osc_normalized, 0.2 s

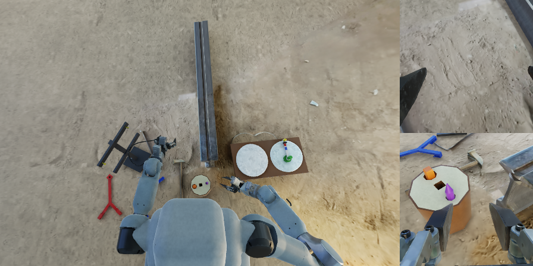R 254 -153 219, 32 74 -59, 91 -42 -3, 42. L 545 200 238, 81 -15 -57, -17 -99 2, 101. Camera 79 -26 1516, 36 1 -93, 0 -100 -1

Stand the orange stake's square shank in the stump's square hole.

[-0.026, 0.235, -0.071, 0.007, -0.005, 0.292, 0.18, 0.000, 0.000, 0.000, 0.000, 0.000, 0.000, -1.00]
